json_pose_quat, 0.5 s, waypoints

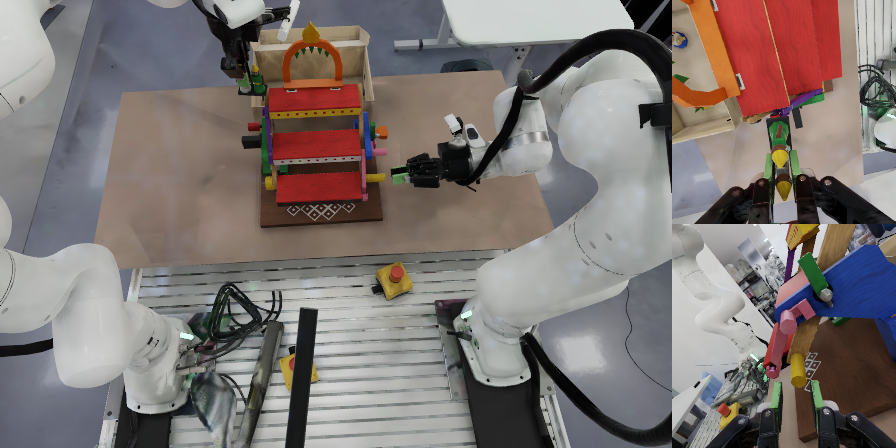R 316 -194 120, -4 99 -14, 87 -4 -50, 32. L 429 128 346, 0 1 -100, -99 14 0, 16. Camera -193 -21 939, 43 -2 -90, -7 -100 -1
{"right": {"position": [0.316, -0.194, 0.120], "rotation": [0.575, -0.647, -0.389, -0.316], "gripper": 0.032}, "left": {"position": [0.429, 0.128, 0.346], "rotation": [0.002, -0.657, 0.754, 0.005], "gripper": 0.016}}

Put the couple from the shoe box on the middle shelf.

{"right": {"rotation": [0.575, -0.646, -0.390, -0.315], "gripper": 0.031}, "left": {"position": [0.364, 0.096, 0.338], "rotation": [0.002, -0.687, 0.727, 0.005], "gripper": 0.000}}
